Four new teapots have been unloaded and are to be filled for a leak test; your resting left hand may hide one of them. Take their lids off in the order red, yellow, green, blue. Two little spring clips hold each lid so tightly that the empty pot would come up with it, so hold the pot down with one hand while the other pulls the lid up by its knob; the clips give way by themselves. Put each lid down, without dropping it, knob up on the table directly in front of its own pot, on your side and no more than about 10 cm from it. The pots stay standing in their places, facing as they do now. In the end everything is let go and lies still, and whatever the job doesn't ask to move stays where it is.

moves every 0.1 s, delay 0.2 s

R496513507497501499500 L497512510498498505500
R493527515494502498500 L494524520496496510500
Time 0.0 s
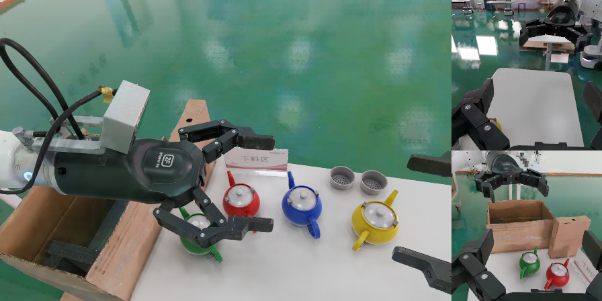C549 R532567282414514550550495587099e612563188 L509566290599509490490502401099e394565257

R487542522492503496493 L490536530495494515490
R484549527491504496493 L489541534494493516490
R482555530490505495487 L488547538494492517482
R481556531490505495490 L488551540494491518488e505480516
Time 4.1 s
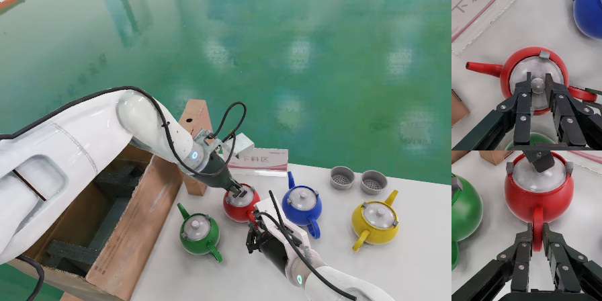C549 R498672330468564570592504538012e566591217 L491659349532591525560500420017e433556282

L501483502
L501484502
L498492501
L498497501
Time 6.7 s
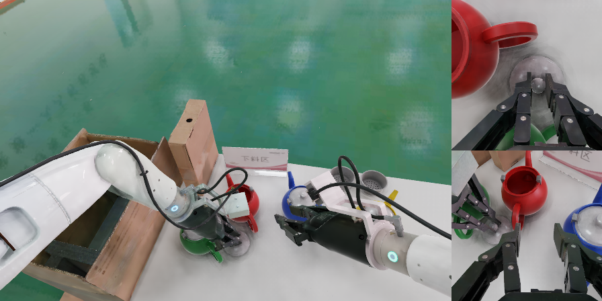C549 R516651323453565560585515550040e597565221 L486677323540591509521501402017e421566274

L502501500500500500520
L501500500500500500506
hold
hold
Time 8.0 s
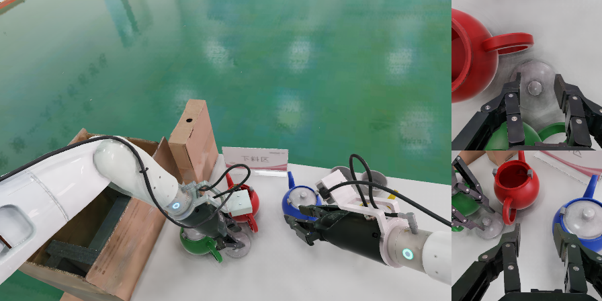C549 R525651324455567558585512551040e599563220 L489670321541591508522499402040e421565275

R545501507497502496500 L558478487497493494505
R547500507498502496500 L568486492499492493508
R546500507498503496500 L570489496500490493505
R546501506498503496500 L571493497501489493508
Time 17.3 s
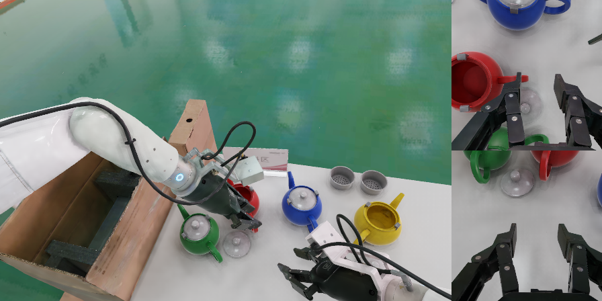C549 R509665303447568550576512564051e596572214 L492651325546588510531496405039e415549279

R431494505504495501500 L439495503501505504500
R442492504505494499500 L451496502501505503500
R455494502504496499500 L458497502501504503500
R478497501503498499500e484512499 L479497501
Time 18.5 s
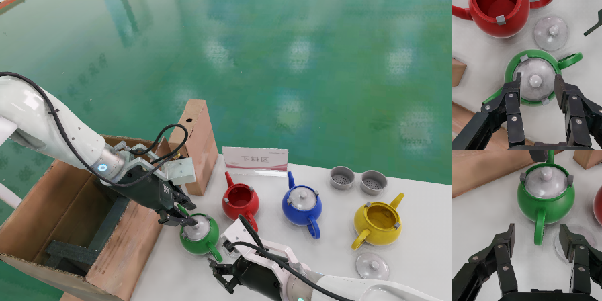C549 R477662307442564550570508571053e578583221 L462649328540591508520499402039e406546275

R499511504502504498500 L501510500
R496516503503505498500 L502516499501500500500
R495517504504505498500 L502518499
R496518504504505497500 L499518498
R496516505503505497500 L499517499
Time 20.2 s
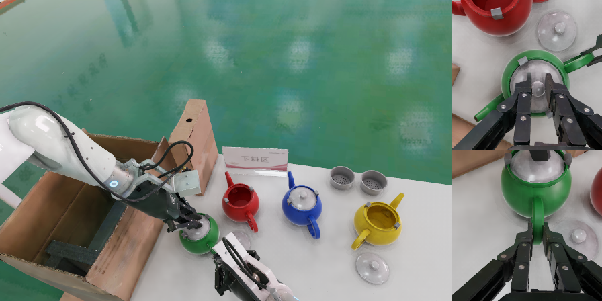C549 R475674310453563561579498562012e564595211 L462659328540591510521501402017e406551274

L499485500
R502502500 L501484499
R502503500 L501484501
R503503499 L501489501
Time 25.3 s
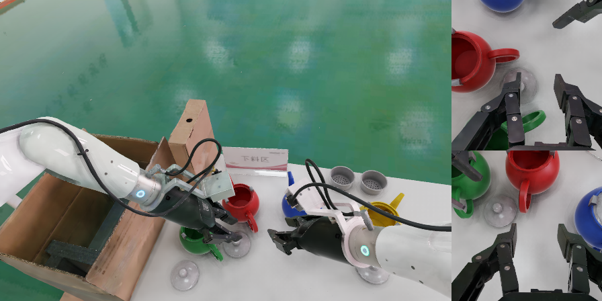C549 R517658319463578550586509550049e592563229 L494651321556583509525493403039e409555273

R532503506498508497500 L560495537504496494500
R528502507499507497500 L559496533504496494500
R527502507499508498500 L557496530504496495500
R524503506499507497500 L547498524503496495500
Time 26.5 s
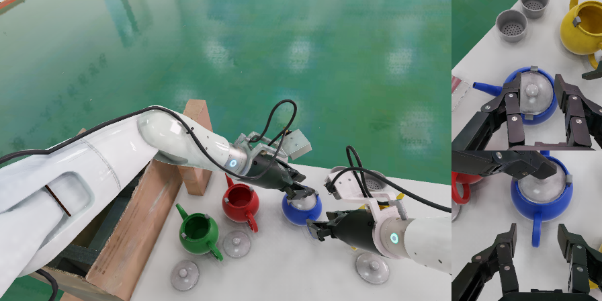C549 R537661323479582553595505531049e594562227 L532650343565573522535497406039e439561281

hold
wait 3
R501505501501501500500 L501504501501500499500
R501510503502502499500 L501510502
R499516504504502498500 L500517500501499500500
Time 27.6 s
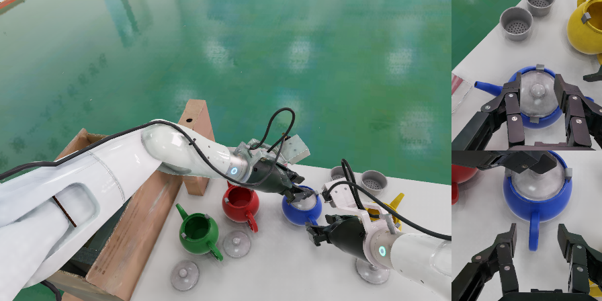C549 R537669325484580558596500527049e590570225 L532656344564572525537500407039e439565279

R498508503502501499500 L501510498
R499503502502501499460 L501504499500500500460
R498501500501500500460 L502502498500500500460
R499499500500500500462 L502501499500500500473
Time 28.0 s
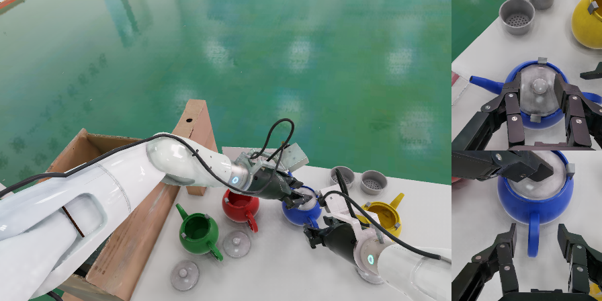C549 R537672326486578561597497525038e587575223 L532659344564572527538501407028e440567278

R499498501500500500482 L500503499500500500484
R499499501500500500489 L499503499499500500484
R499499501500500501489 L499503499499500500484
R499499501500500501489 L499502499
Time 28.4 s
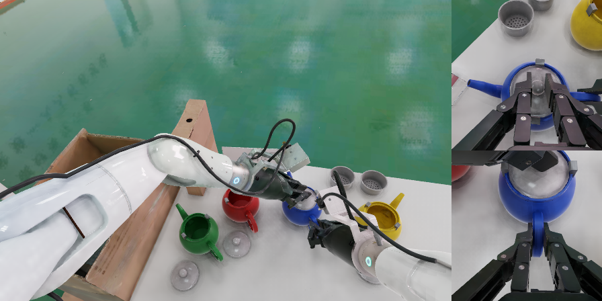C549 R537673326487578561597497525012e586575223 L533659344565571527538500407017e440567278

L499498498
L499494498
L499489500
L500486500
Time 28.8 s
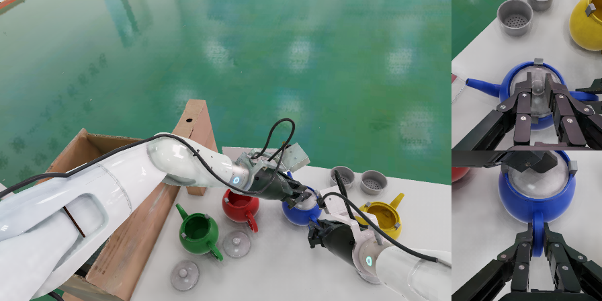C549 R537673326486578561597498525012e586575223 L533658344565572526538500407017e440567278

L501484500
R502502499 L502484502
R503503498 L502488502
L499498500
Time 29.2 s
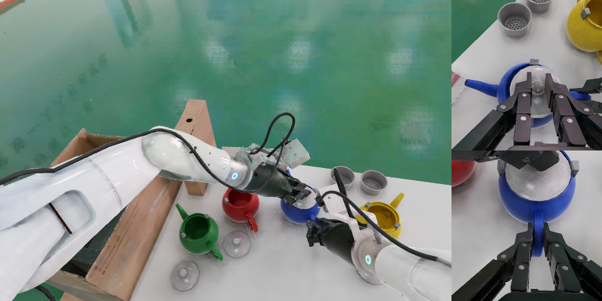C549 R536672327486578561597498525012e586575223 L533654343565572526538499407017e437565279

hold
hold
hold
hold
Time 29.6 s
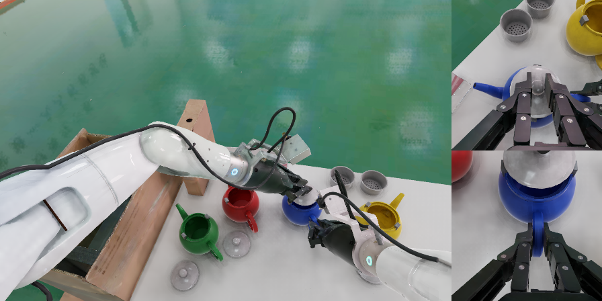C549 R537673326486578561597498525012e587575223 L532653344565572526538500407017e434564279

R499500500500500500529 L489495491500501500490
R499500500500500500529 L477490481499502500490
R500495499500499500524 L464496475499502500490
R500490497499499500508 L461501471498502500490
R503483495498499500500 L470513468
R504480494497499500500 L479521469
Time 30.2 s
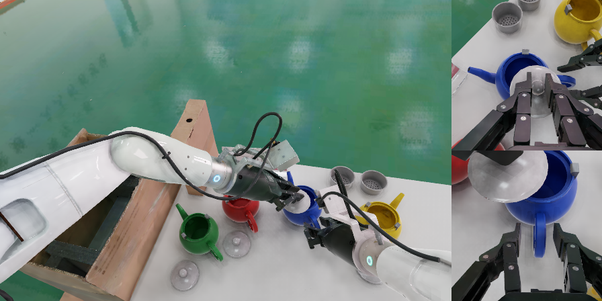C549 R536670326485578561597499526039e588573223 L522650333566572522534498406017e422564275

R508483497497498501500 L494535470500499501490
R511487500497498501500 L504542474501498501490
R513491501497499501500 L518542481502498500490
R511492502497498501500 L523541486502498500490
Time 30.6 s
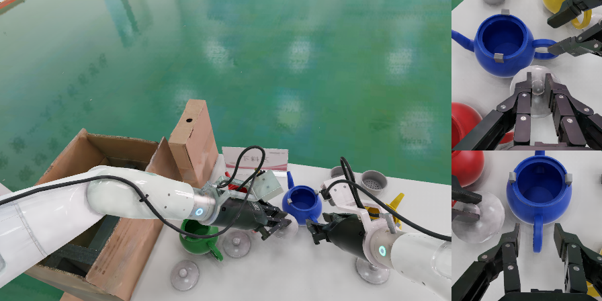C549 R538663325482580557596501529040e592567225 L518662323565572524536498407017e415570269

R508496501 L516531493
R506498501 L507522496
R503501499 L502513500
R504501500499500500500 L503508500
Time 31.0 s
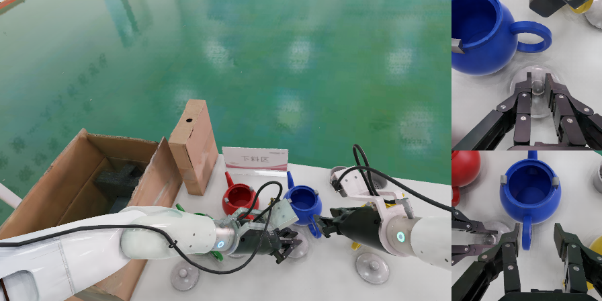C549 R541661325480581555595503530040e594562226 L523675319564572526537501407017e420577266

R503500500 L503503500500500500524
L501501500500500500524
L500501499500500500520
L501500499500500500506
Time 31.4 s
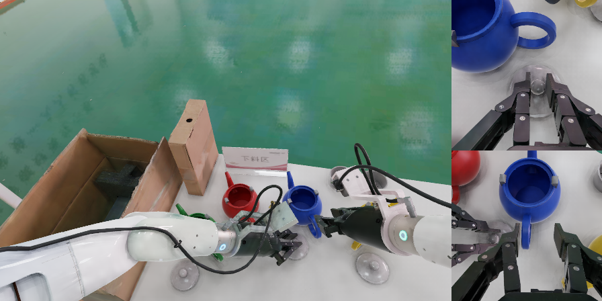C549 R541661325480581555595503531040e595562226 L524677319564572526537501407034e422579265

hold
hold
hold
hold
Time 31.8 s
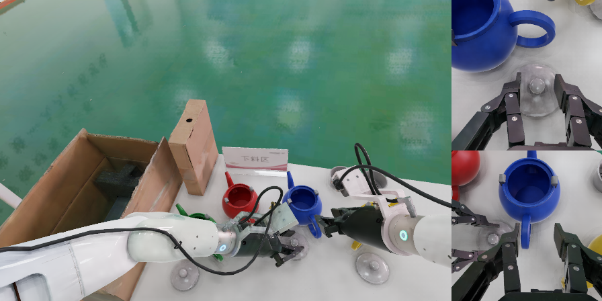C549 R542661325480581555595503531040e594561227 L524677319564572526537501407039e422579265

R501492500496499499500 L501490500
R502483501492499498500 L500480500
R499473503492499498500 L490469504501508500500
R497473500491499497500 L481464506501516501500
R497475498491500497500 L479459511498515499500
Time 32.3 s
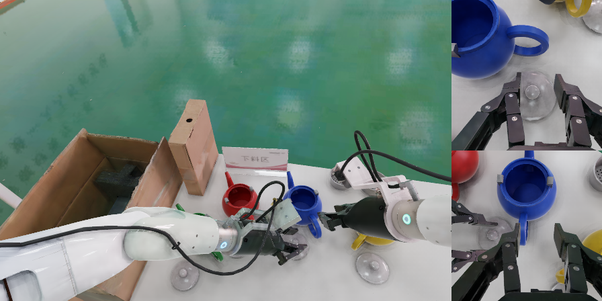C549 R543655325481586547595503531040e592554233 L524671318566572523531502405039e420575268

R495474498492500497500 L484459510498514498500
R496486498496499498500 L491478503498507499500
R496495501 L500491500
R499501499 L501500497
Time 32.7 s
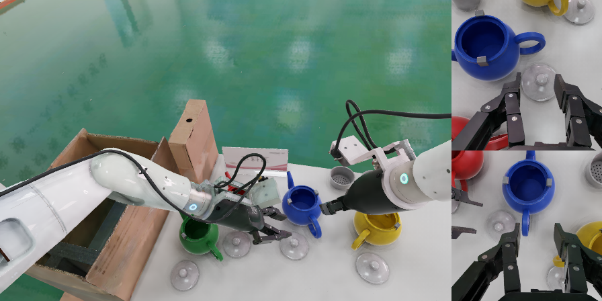C549 R542646325485591538595503531040e587545241 L517657323569572510514501401039e419567273

R499501499
R499501499
R499501499
R499501499
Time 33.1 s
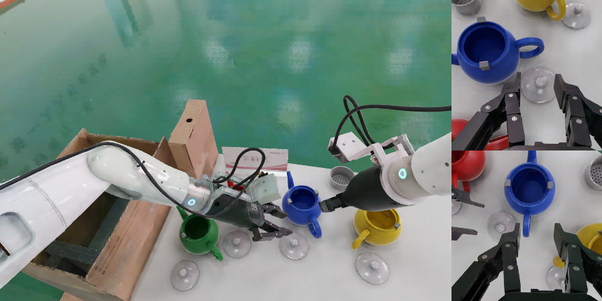C549 R542646325485591538595502531040e587544241 L517657322569572509513500401039e420567273

hold
hold
hold
hold
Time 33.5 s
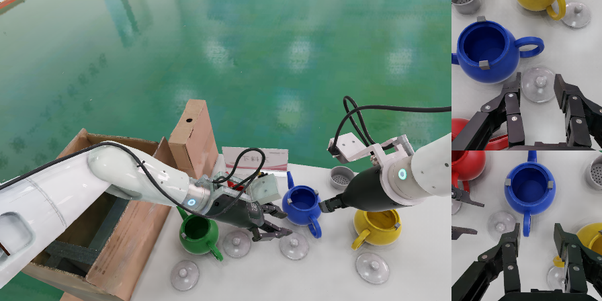C549 R542646324485591538595503531040e587544241 L517657322569572509514500401039e420567273

hold
hold
hold
hold
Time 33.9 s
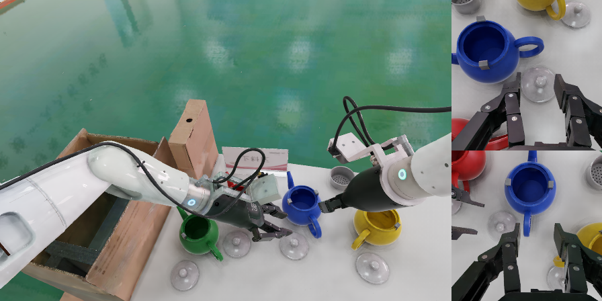C549 R542646324485591538595503532040e587544241 L517657322569572509513500401039e420567273

hold
hold
hold
hold
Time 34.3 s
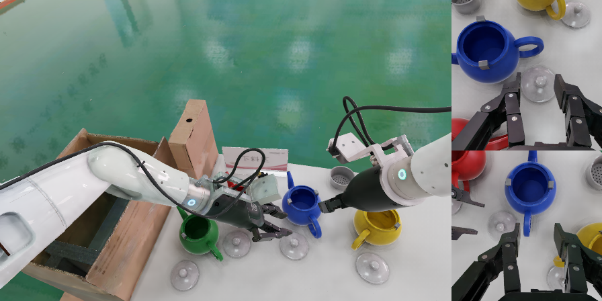C549 R542646324485591538595503532040e587544241 L517657322569572509513500401039e420567273

done
